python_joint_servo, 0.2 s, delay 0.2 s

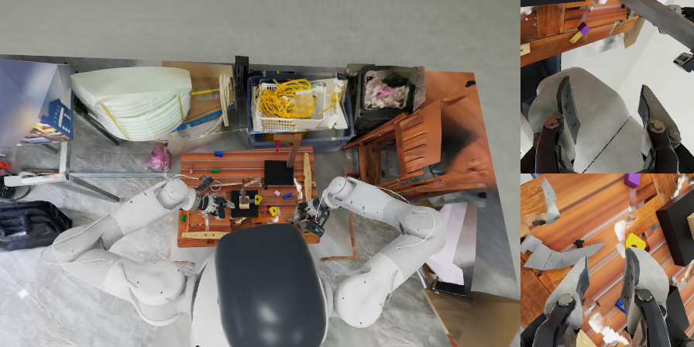R joints 3 -37 -49 -97 -111 -18 -44, 273 -154 99, -32 62 -72, 41 77 48, 28. L joints 41 -21 -6 -112 -54 18 -39, 281 131 187, -5 -75 -66, 36 -63 69, 55. Camera 73 3 1325, 30 1 -95, 4 -100 0
right.servo_j([0.046, -0.644, -0.852, -1.701, -1.930, -0.318, -0.773])
right.gripper.move(0.028)
left.servo_j([0.715, -0.373, -0.108, -1.959, -0.937, 0.321, -0.683])
left.gripper.move(0.055)

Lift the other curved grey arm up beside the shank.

right.servo_j([0.199, -0.541, -0.950, -1.964, -2.199, -0.393, -0.616])
right.gripper.move(0.029)
